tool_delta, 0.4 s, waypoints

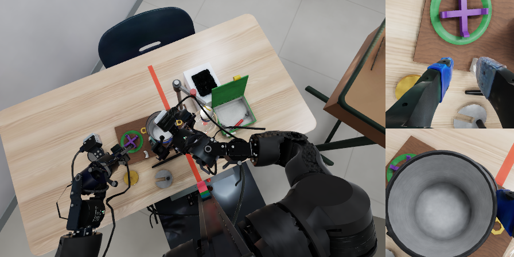R -97 588 123, -66 61 43, 60 9 80, 86. L -243 655 51, 1 92 40, 80 -25 54, 22. Camera 770, 0 98 20, 100 0 0

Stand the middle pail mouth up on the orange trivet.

R495514535493495494479 L519483522514492497499
